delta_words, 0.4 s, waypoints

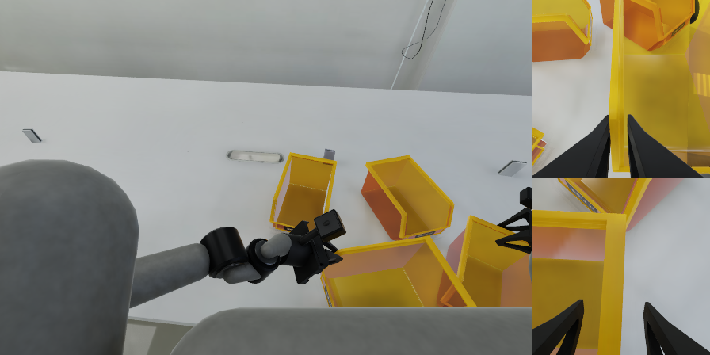R 577 558 347, -51 78 35, 56 0 83, 50. L 141 499 259, 85 50 15, 17 1 -99, 13. Base. Camera 671, 0 72 70, 100 0 0

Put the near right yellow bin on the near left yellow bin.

R up 1 tipaway 0 open 1 L left 14 up 17 away 14 tipaway 0 close 13 B500500500
